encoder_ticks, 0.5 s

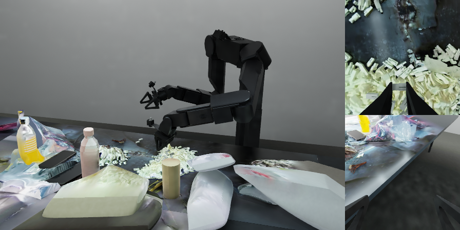R joints 3 6 -1 -112 -5 -1 43, 437 -236 126, 92 -2 -39, -1 -100 2, 99. L joints 56 -46 -73 76 65 -22 -53, 507 243 74, 23 -31 -92, -78 -62 1, 19. Camera 1005 1739 811, -33 -88 -34, -94 35 0
2080,2112,2035,770,1996,2038,2533,99,2680,1521,1221,2908,2783,1795,1447,19

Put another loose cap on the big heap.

2080,2109,2038,772,1999,2037,2532,99,2673,1510,1234,2846,2765,1733,1473,16
